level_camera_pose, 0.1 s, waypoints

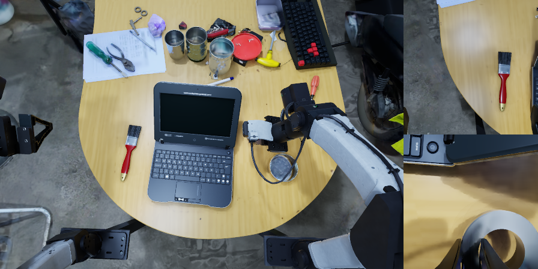R 181 664 166, -40 92 1, -1 -1 100, 17. L -357 400 130, 2 88 48, 100 1 -6, 98. Camera 723, 0 96 27, 100 0 0
R545666291460592501499499600017 L411600283502588548600501494098

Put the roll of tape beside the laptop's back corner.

R542665294458591498492499600010
